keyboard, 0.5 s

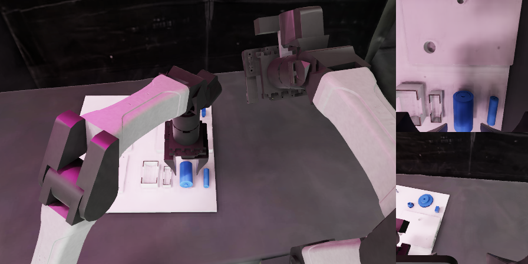R 150 485 503, -16 66 73, 98 0 22, 73. L -23 652 415, -2 100 9, 100 2 3, 48. Camera 706, 1 77 63, 100 -1 0

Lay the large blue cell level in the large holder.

L> f13 w2 x1
